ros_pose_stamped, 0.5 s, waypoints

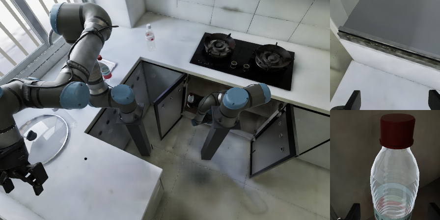R 542 -156 122, 69 54 -48, 61 -79 0, 88. L -530 435 1175, -57 0 -82, 0 100 0, 87. Camera -563 1 1723, 52 7 -85, 7 -100 -4
right_pose: {position: {x: 0.5424, y: -0.1560, z: 0.1220}, orientation: {x: -0.812, y: -0.279, z: -0.484, w: 0.167}}
right_gripper: {position: 0.0876}
left_pose: {position: {x: -0.5295, y: 0.4352, z: 1.1747}, orientation: {x: 0.000, y: -0.954, z: -0.001, w: 0.301}}
left_gripper: {position: 0.0871}

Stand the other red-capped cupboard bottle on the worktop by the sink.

right_pose: {position: {x: 0.5590, y: -0.1436, z: 0.1191}, orientation: {x: -0.806, y: -0.298, z: -0.480, w: 0.178}}
right_gripper: {position: 0.0872}
left_pose: {position: {x: -0.5294, y: 0.4347, z: 1.1747}, orientation: {x: 0.001, y: -0.953, z: 0.001, w: 0.302}}
left_gripper: {position: 0.0872}
